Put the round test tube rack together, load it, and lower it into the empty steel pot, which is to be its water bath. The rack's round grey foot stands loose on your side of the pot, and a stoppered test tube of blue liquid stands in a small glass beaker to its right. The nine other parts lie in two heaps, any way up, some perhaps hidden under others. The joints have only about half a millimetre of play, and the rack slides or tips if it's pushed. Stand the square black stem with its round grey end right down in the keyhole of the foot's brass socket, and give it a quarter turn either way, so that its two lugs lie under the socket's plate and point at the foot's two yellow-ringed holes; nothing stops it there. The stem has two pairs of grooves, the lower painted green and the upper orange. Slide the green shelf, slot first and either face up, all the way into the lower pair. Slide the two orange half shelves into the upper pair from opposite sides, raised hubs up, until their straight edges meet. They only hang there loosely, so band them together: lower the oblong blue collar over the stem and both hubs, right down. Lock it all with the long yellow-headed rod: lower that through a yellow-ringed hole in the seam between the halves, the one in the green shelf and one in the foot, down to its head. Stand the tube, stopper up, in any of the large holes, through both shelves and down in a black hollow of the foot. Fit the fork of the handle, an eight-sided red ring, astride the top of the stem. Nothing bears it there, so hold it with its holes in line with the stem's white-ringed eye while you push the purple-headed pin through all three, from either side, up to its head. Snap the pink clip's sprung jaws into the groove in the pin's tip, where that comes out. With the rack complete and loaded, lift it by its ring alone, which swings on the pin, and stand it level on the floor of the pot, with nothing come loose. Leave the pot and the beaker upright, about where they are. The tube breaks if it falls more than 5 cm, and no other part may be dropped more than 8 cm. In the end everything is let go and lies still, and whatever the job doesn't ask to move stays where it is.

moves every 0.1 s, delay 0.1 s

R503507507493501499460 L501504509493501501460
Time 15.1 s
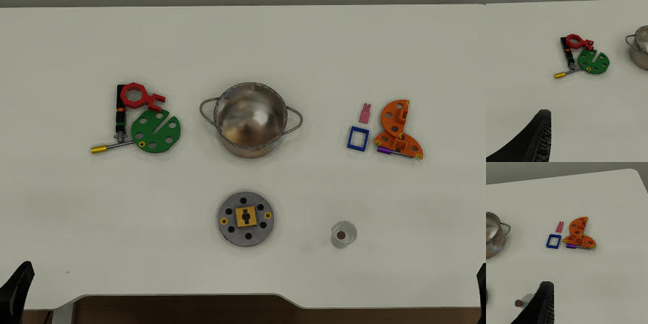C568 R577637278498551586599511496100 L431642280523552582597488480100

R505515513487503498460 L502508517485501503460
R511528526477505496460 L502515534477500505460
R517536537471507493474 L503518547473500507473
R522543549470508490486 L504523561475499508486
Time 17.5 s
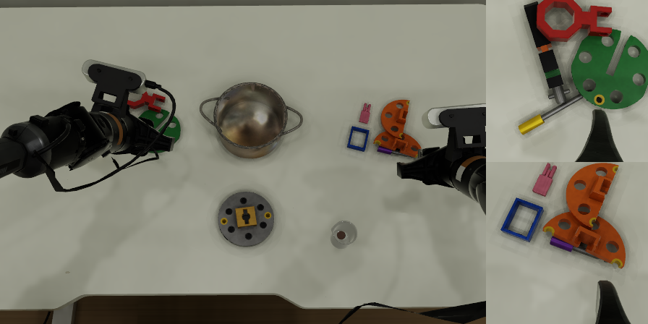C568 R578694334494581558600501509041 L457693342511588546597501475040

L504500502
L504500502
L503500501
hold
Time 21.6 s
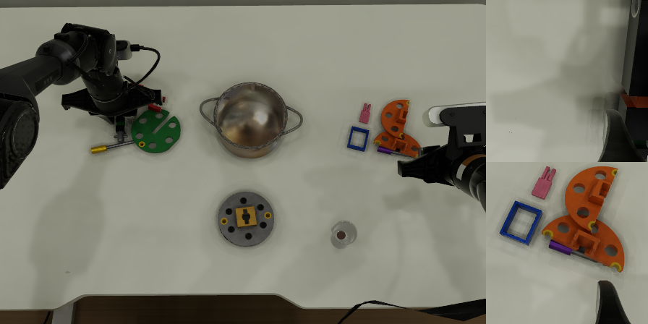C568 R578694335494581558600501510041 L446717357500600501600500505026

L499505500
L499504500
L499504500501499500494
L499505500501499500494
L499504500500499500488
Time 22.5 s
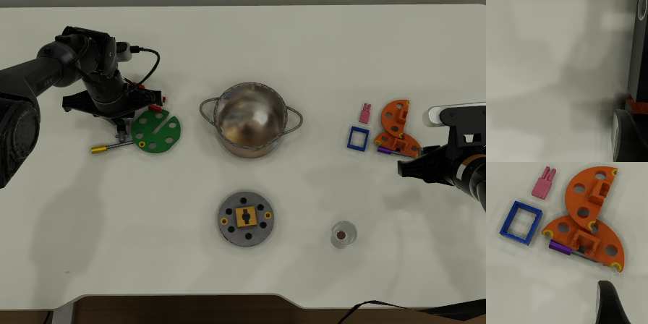C568 R578694335494581558600501510041 L446718357500600502600500506016

L500499500500501500504
L500496500
L501490500
L501484500
L501478499
L501472501
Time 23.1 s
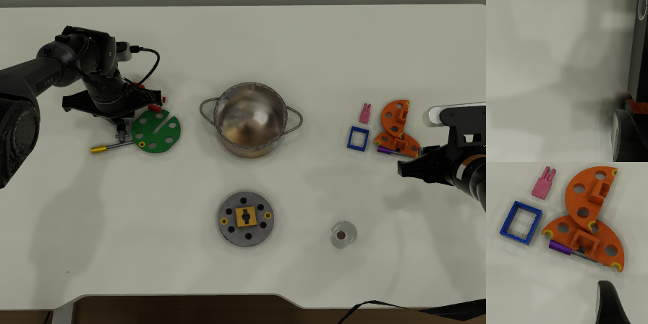C568 R578694335494581558600501510041 L446717357500600502600500506016

L501472501
L502473500
L502479501
L502484502
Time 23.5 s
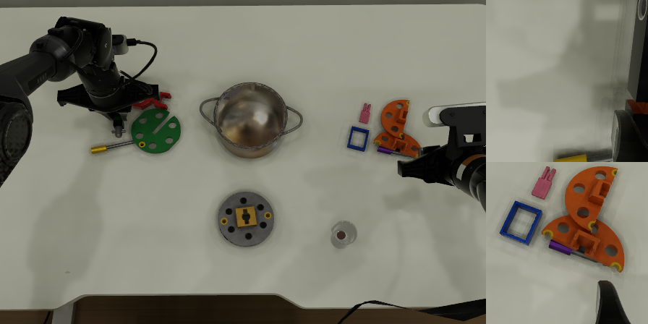C568 R578694335494581558600501510041 L446712357500600501600500507016

L503488502
L503489503
L503489503
L502491503
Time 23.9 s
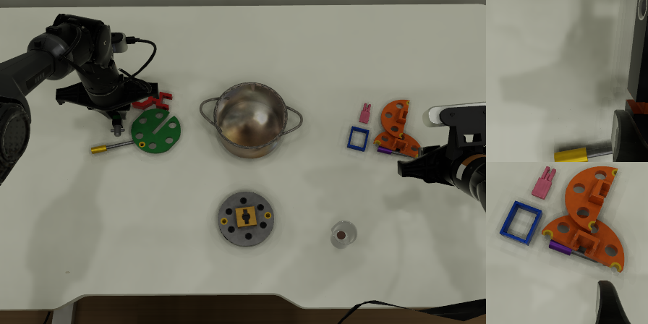C568 R578694335494581558600501510041 L446710357500600501600500507016

L502494502
L501497501
hold
hold
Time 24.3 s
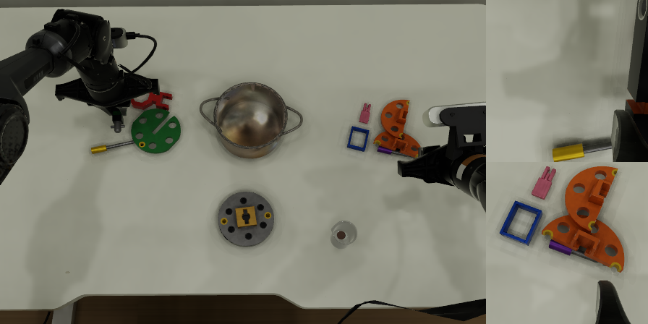C568 R578694335494581558600501510041 L446708358500600502600500506016

hold
R492500495501496499489 L495498492502504503500
R485499490501491498489 L490496484503508506500
R471498481502482495494 L483493473508517511500
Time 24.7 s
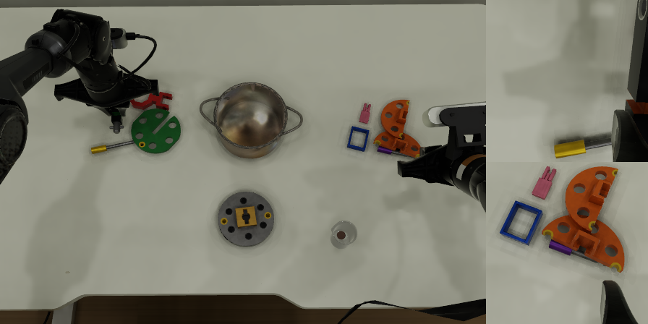C568 R577694335493581558599500511033 L446707356499600502600501504016

R460497473503476494500 L479491467512524514500
R447493468506466492500 L484488465517534513500
R440491465509462492500 L491485466520540511500
R435488468512458492500 L509487472520544505500
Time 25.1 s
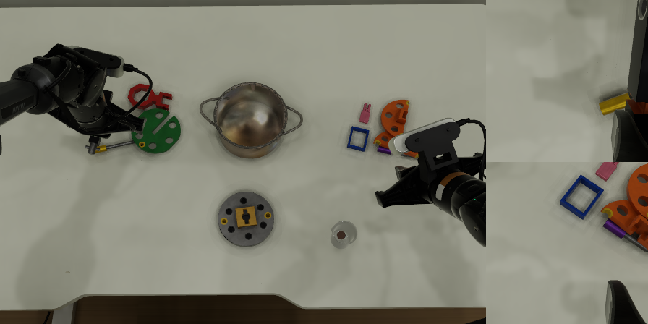C568 R564694327482580557592493538030 L439703345488598516596516477016

R433487471515456492500 L524489476520547500500
R432485479517457493500 L542493481517548495500
R432483483518459494500 L554495483515549492500
R437483488518464496500 L565498487514549490500
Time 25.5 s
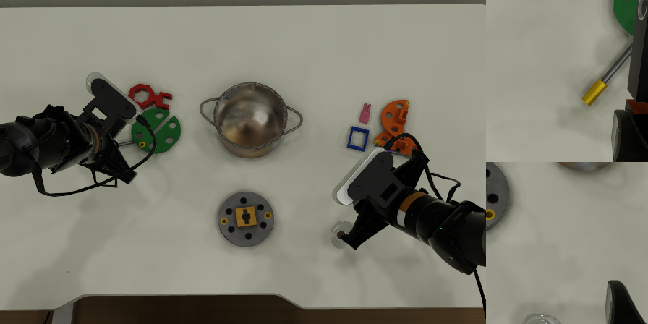C568 R542691319462575554562478575030 L445699338502592539574525437016

R441483493517468498500 L570500490514549488500
R451487497514475499500 L576501493515549487500
R460492498511481499500 L579503494515548486500
R471498500508487500500 L580504492513545484500
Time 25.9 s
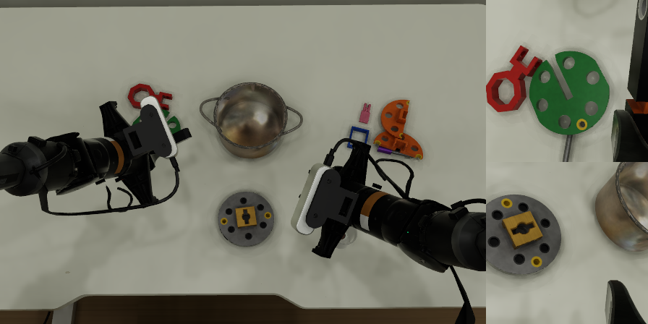C568 R524686318446568550534462586030 L467698336536583543535531411016

R477502502505492500500 L581502491511544483500
R483505504503496500500 L574501487508540483500
R487506505 L566501483506537484500
R492504503 L550502481503529487500
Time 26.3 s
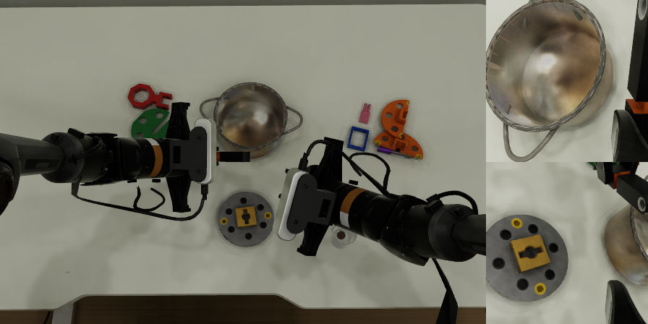C568 R517687318442566548525458587030 L492699334566570528496539408016

R495501501 L539501482501523489500
R497499500 L526501485500516492500
R497499500 L519501488499511494500
R497499500 L511501491498506496500
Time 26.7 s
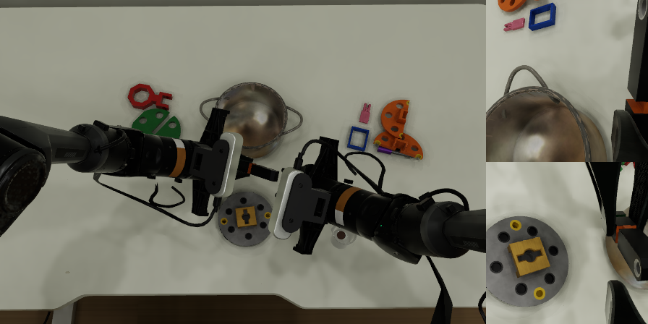C568 R516688319442566548524457587030 L503700331577563513478544413016

R497499500 L507501493497504497500
R498499500 L504501494497502497500
L503502494497501497500
L503502495496500497500
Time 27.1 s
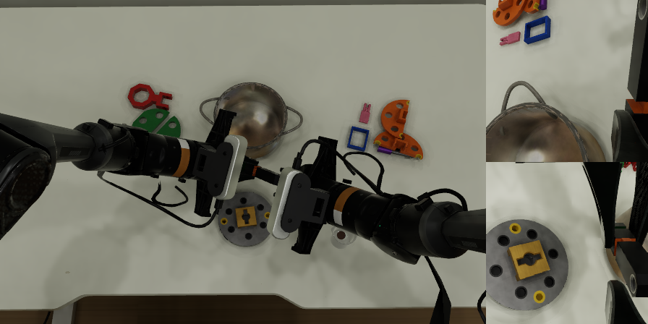C568 R515688319442565549525457587030 L505700330578562510475545414016

L502502495497500497500
L502501496497500498500
L500500498
hold
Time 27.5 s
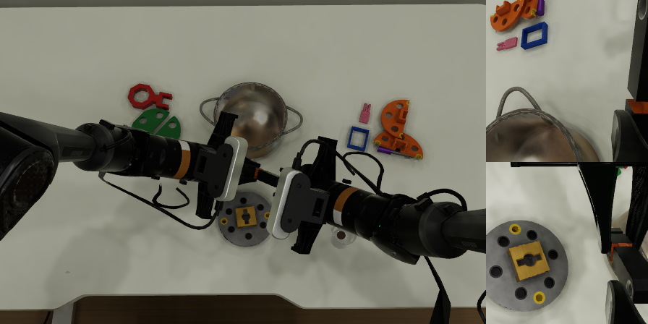C568 R515688319442565549525457587030 L506700329579561508475544414016

hold
hold
hold
R498502502
R495505504
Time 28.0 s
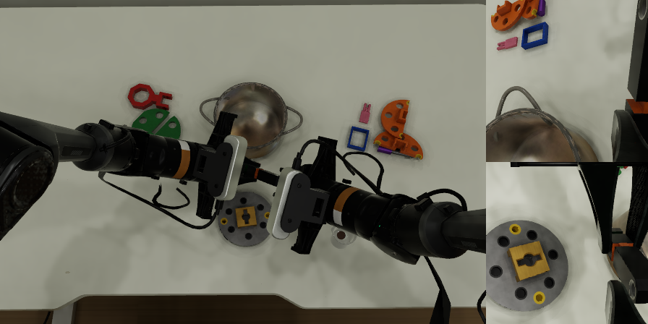C568 R515688319442565549525457587030 L506700329579560508476543413016

R492507507
R490509508
R493506506
R494506506
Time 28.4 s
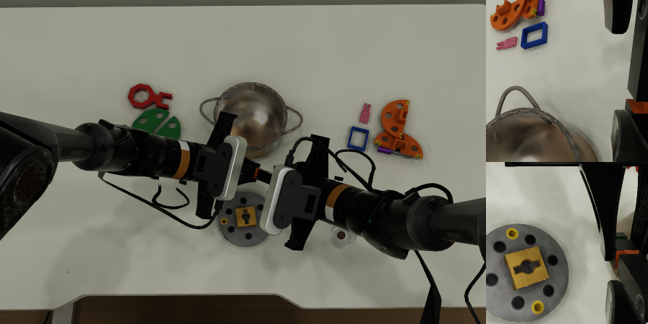C568 R513690321442565548525457587030 L506700329579560508476543413016

R494505505
R493505505
R496503503
R496503504
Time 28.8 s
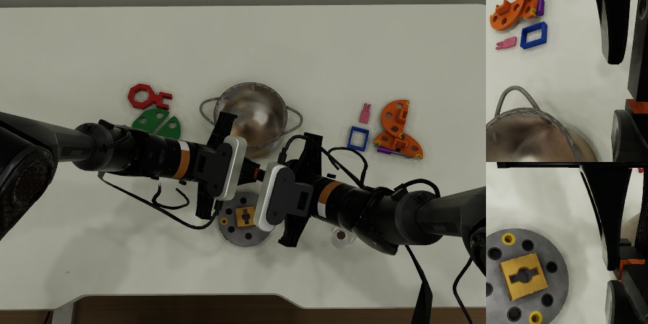C568 R511692323442565548525457587030 L506700329579560508476543413016

R496504504
R496504504
R496504503
R496503503
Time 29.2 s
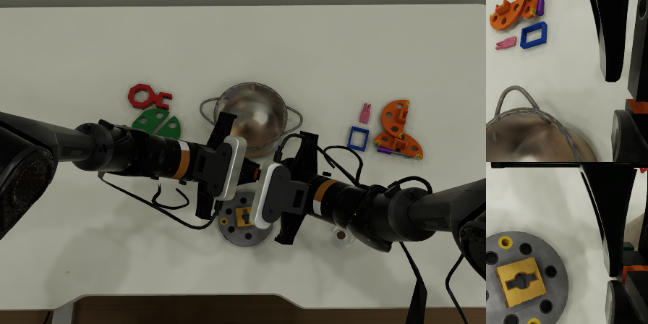C568 R510694324442565548525457587030 L506700329579560508476543413016

R497502502
R499500501
R500500501
R500499501
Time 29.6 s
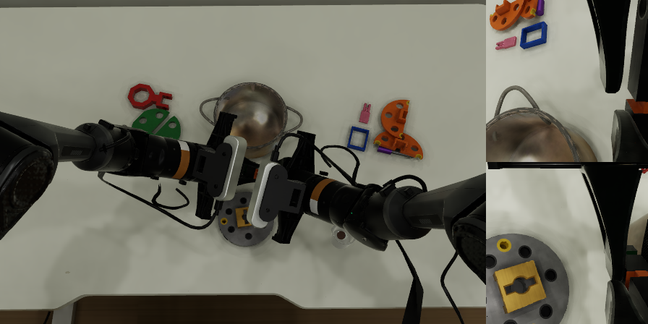C568 R509695324442565548525457587030 L506700329579560508476543413016

R500499501500500500494
R500500500500500500494
R500500500500500499488
R500500500500500499488
R500500500500500500488
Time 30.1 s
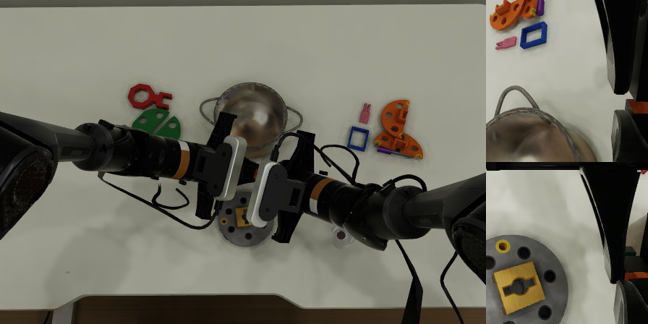C568 R509694324442565549525457587018 L506700329579560508476543413016

R501500500500500500491
R501500500500500500494
R500500500500500500494
R500500500500500500504
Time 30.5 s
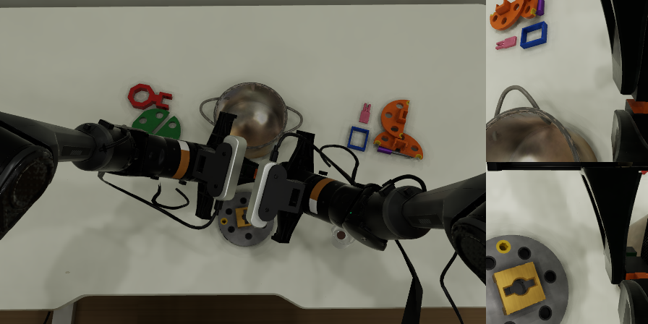C568 R508694324442565549524457587016 L506700329579560508476543413016

hold
hold
hold
L501500500500500500514
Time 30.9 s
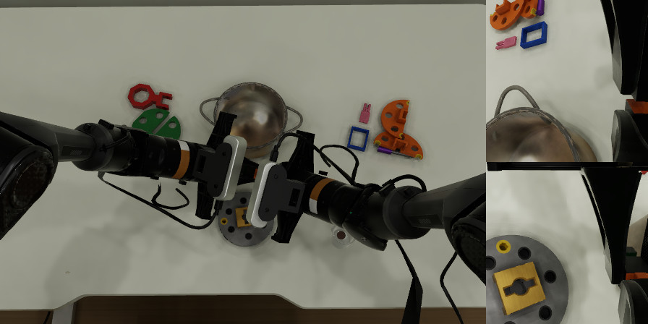C568 R508694324442565549524457587016 L506700329579560508476543413016

L501501500500500500511
L501500500500500500506
hold
hold
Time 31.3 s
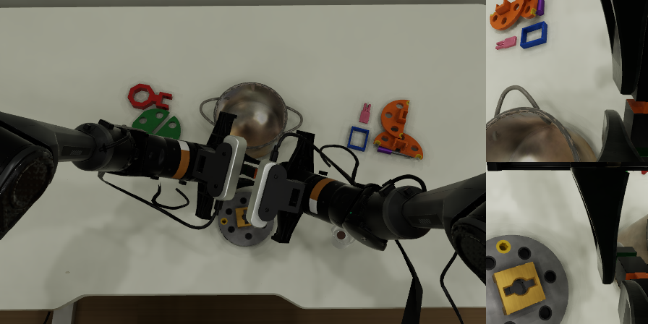C568 R508694324442565549524457587016 L506700329579560508476543413027

hold
L497498499
L493495499
L488491498
L483487498
L482485498
L481485498
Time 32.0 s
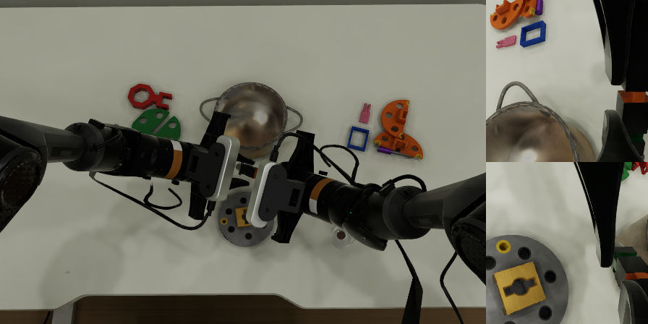C568 R508694324442565549524457587016 L502698328579561507475543413027

L477481494496497497500
L474477490492494495500
R498494496499499493500 L470479480485488492500
R496487492498497486500 L467483473480483490500
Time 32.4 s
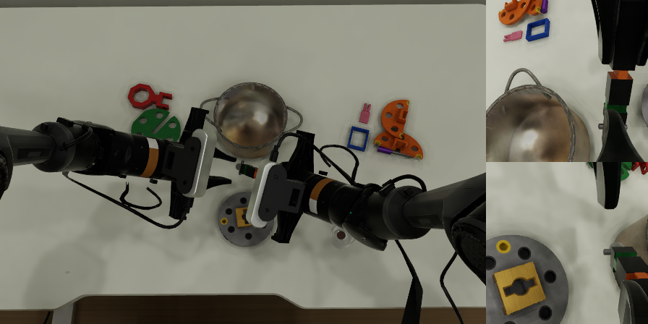C568 R509695324442566548524457587016 L495692326580559508480539410027

R494480487494494474500 L465496464477480491500
R492476485490493467500 L465505461475478492500
R493482482483493463500 L472514466478481495500
R494490477476492461500 L479519472482485497500
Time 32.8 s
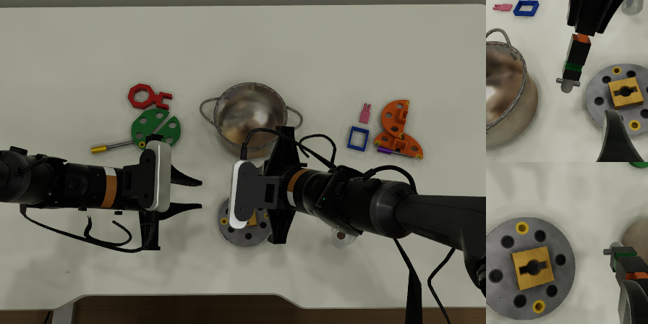C568 R506690321461583539506460591016 L483692314583555510502515401027

R494499476473494466500 L489517482488492498500
R496508477473494471500 L495515488491497499500
R499514481479496479500 L499508495495499499500
R500516485484497486500 L499504497
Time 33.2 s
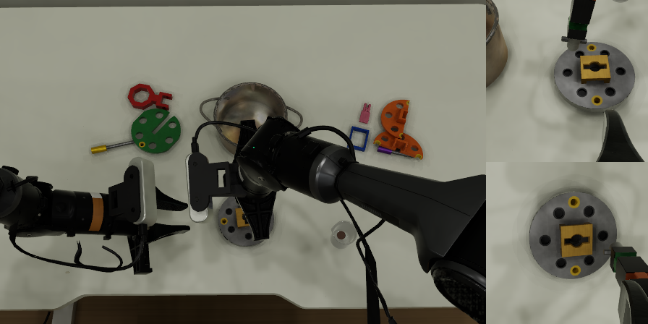C568 R502690316490599512490487599016 L479697308582556510512500401027

R501515491491499493500 L500501499
R501513495496499497500
R501507497
R500503499
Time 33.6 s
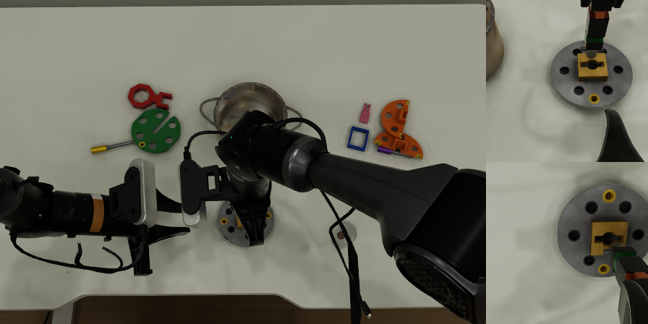C568 R502694313499600502488498599016 L479698307582556509511499401027

hold
R500501498
R500501499
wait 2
R499502499499500500500
R499504499498501500500
R499505499
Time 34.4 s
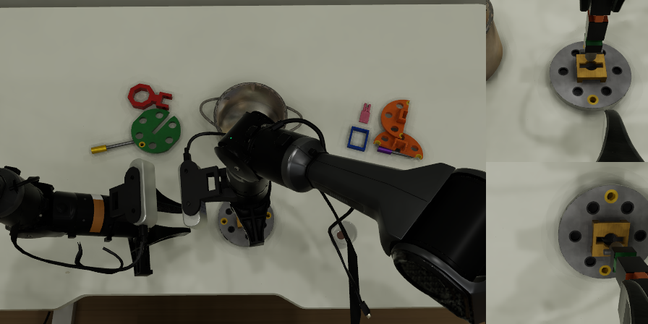C568 R502695313499600501487499599016 L479698307583556509511499401027

R499505500
R499502501
R498500502
R499499502
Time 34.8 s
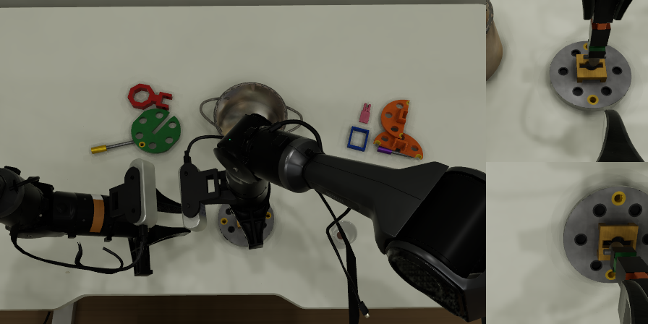C568 R502697312499600500488500599016 L479698307583556509511499401027

R499499502
R499499502
R499499502
R499502501
R499504501
R499507501
R500508501
R500506500
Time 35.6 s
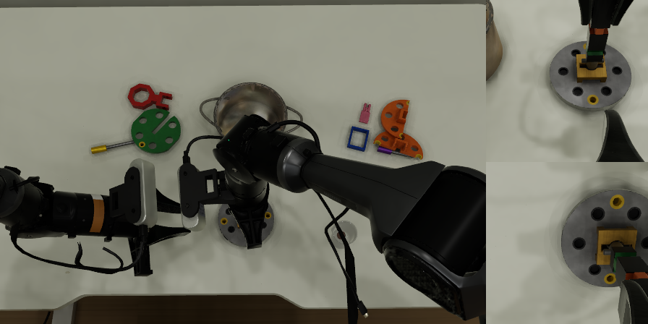C568 R502698313499600500488500599016 L479698307583556509511499401027

R501507500
R501509499
R501508500
R500508499
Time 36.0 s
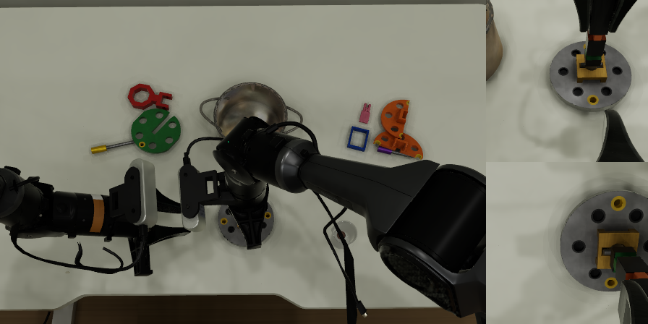C568 R502700313499600500488500599016 L479698307583556509511499401027

R501507499
R501506499
R501504500
R501503500
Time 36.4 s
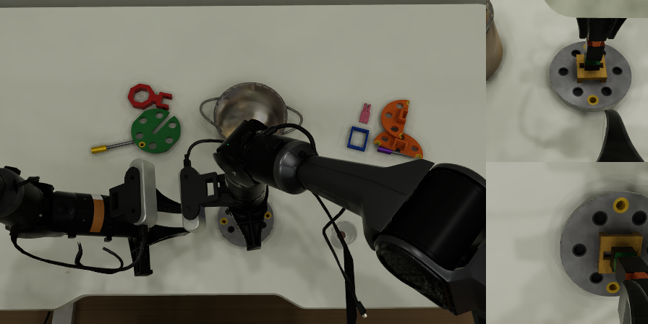C568 R502701313499600500488500599016 L479698307583556509511499401027

R501502499
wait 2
R501501500500504500500
R501501500500509500500
R501500500499516501500
R500500500499522501500
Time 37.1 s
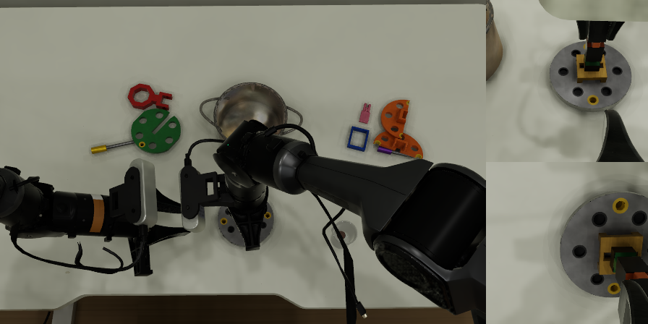C568 R502702313499600500492500600016 L479698307583556509511499401027

R500500499499525501500
R500500499499527501500
R500500499500527501500
R500500499500527501500
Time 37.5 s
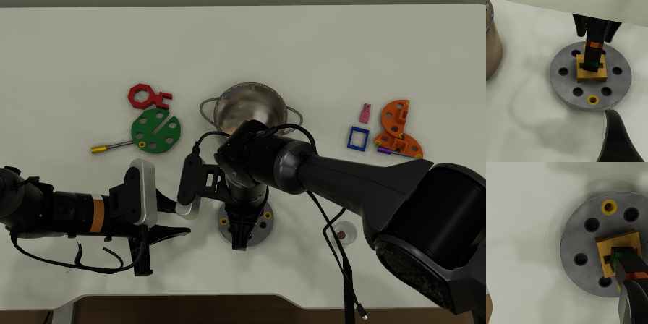C568 R502702313499600500518500598016 L479698307583556509511499401027

R500500499499527501500
R501500500499526500500
R501500499499526500500
R501500499499527500500
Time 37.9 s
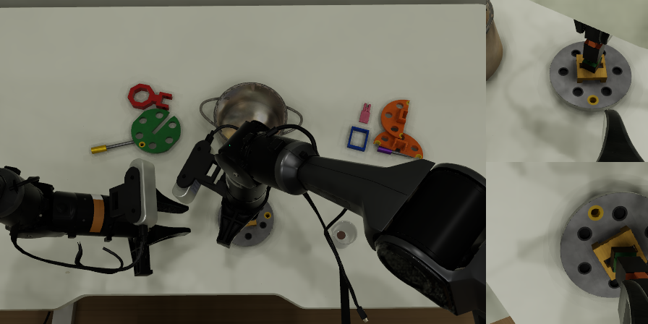C568 R502702314498600500545500589016 L479698307583556509511499401027

R501500499499527500500
R501500499499526500500
R501500499500526500500
R501500498500526500500
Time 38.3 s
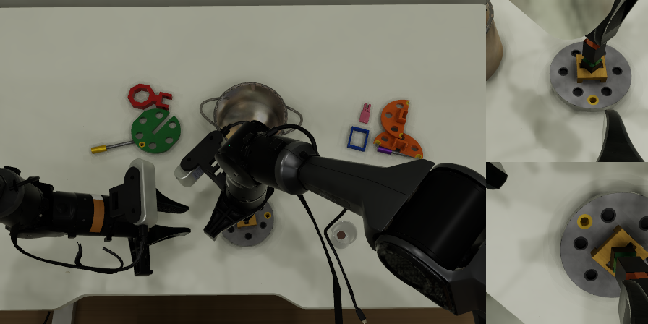C568 R502702314498600501568501573016 L479698307583556509511499401027

R501500498499526500500
R501500498499526500500
R501500498500525500500
R501500498500526500500
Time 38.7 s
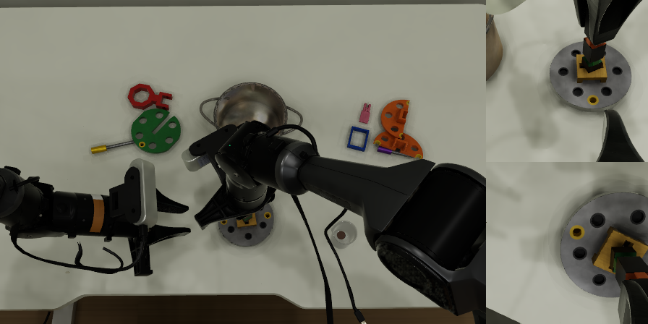C568 R503702314499600501586501550016 L479698307583556509511499401027

R501500497499525500500
R501500497499525500500
R501500497500521500500
R500500497500519500500
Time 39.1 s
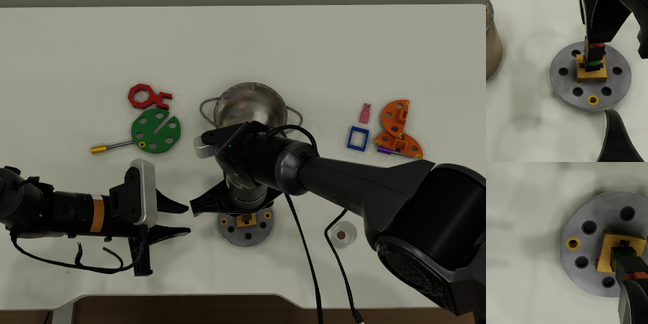C568 R503702314499600501597501525016 L479698307583556509511499401027

R500500497500511500500
R500500497500506500500
R500500497
R500500497
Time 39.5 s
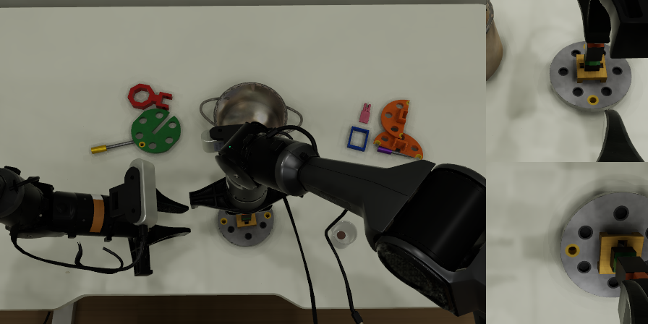C568 R503702314499600501599501512016 L479698307583556509511499401027

R500500497
R500500497
R500500498
R500500498
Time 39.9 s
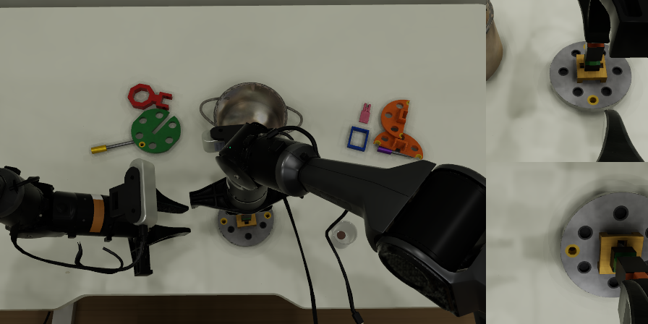C568 R503702314499600501599501512016 L479698307583556509511499401027

R500500498
hold
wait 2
R500500499499500499514
R501500499499500499510
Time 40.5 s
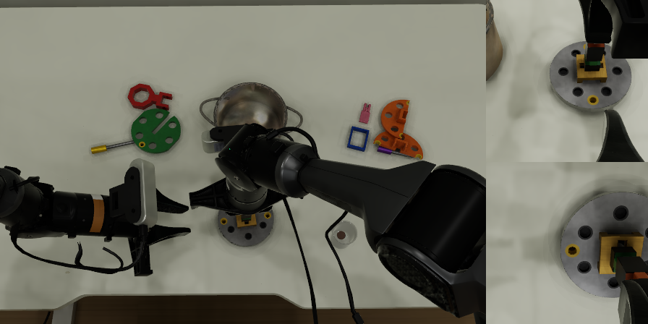C568 R503702314499600502599501512018 L479698307583556509511499401027

R501500499500500499505
R502500502
R502500503
R502500503
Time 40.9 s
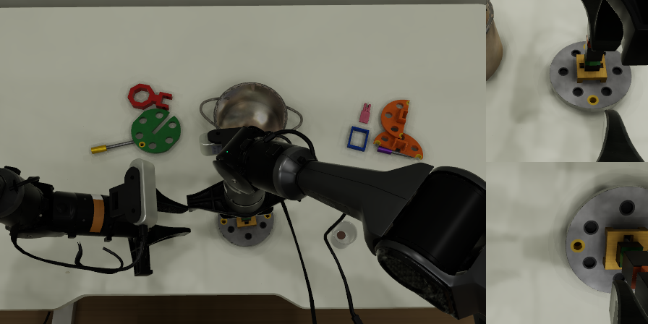C568 R502702313499600501599501512026 L479698307583556509511499401027

R502496503
R502492503
R501485502
R500477502501500501500
R499474503 L496504508499497503540
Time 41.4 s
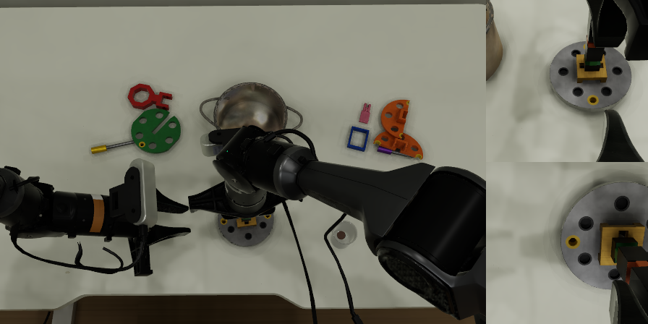C568 R503701313500600501599500512026 L479698307583556509511499401027

R498474504 L493507515498493506540
R500472503504498505500 L484513531495486511540
R502469502506497507500 L477517546494479514538
R506464502513492513500 L469518559492471517526
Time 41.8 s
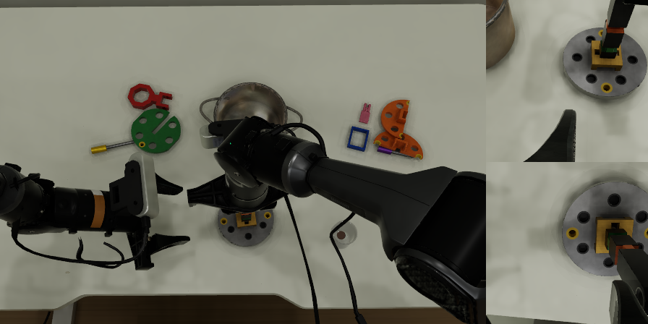C568 R504693313498600502599502512026 L476700312578561513520496402080

R508463502518487517500 L463517566492466518510
R510471503526480521500 L459512566492463517500
R510479503532475523500 L458508563492463515500
R514494496535470520500 L463504553494467512500
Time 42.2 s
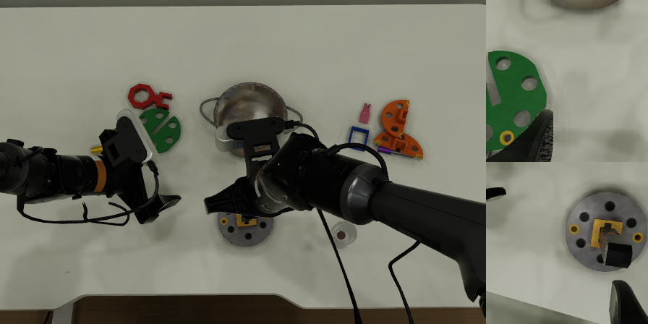C568 R507684311480596519595514528026 L466706331557576532553495415098

R516504491537468518500 L468503544495471509500
R518511484534469513500 L478505532497479506500
R519514481531472510500 L487507524498486504500
R517512484524480506500 L495509517500492503500
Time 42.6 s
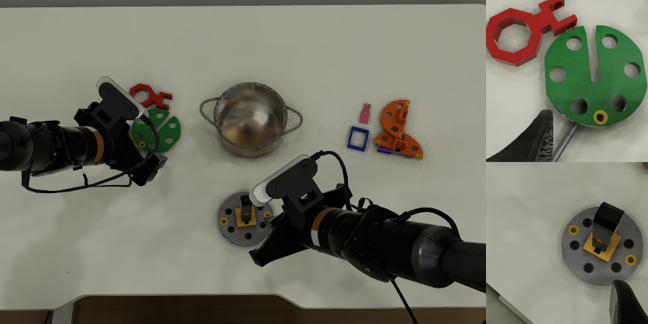C568 R514688306455581538576512564026 L457707344539582541575498434098

R514510487518486504500 L500509513500496502500
R508509491511491502500 L501505509
R505508495507494500500 L501501507
R502504499504497500500 L500499505
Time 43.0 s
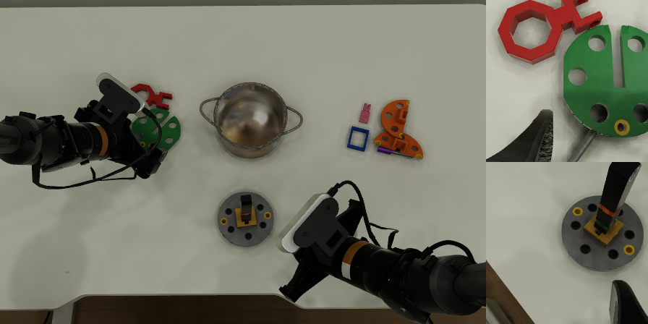C568 R519692300446572544565502576026 L456710346536583543579497439098

L500498504
L500498503
R500500502 L500498504
R500500502 L500499503
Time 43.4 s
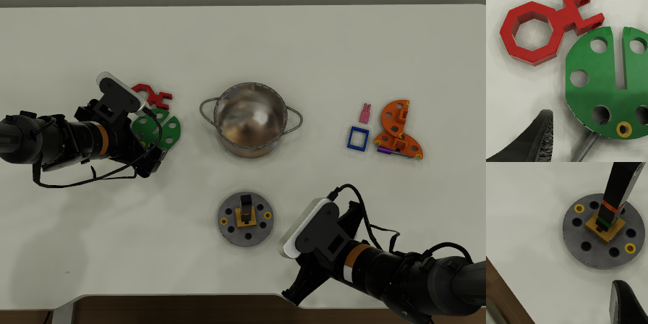C568 R519692300445571544564501577026 L456710347535583543579498439098

L501499502
hold
hold
hold
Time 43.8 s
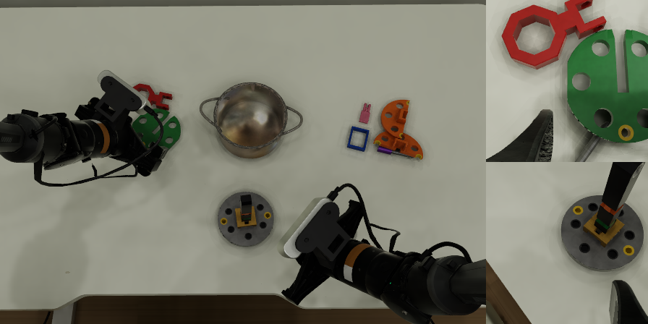C568 R519692300445571545563500577026 L456710347535583543579499439098

hold
L502504503501500501500
L504508506502500501500
L506514508503500501500
L507517510503500501500
